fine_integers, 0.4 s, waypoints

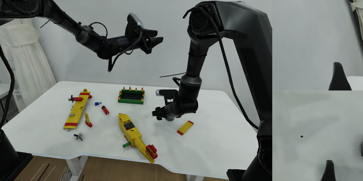R 345 -134 68, 64 18 -75, 27 -96 0, 60. L 423 -77 398, 47 -87 11, -80 -48 -37, 40. Camera -175 -57 511, 85 9 -52, 11 -99 0
34490,-13409,6798,-28195,-3856,-10725,6010,42331,-7716,39826,13553,-12114,19053,4050

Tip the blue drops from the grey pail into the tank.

36237,-17634,4963,-28817,-2783,-10274,6156,42329,-7734,39849,13550,-12123,19067,4057
